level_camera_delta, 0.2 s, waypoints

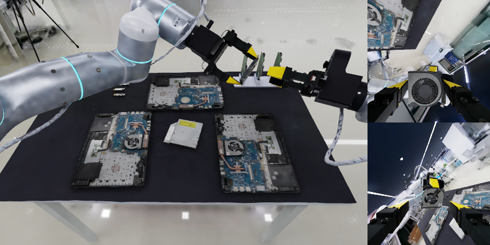R 213 328 439, -86 5 50, 38 71 59, 84. L 153 339 489, 78 27 -56, 58 -64 50, 69. Camera 679, -2 74 67, 100 3 0

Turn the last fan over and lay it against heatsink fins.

R504502502498504505501 L504494498494499495460
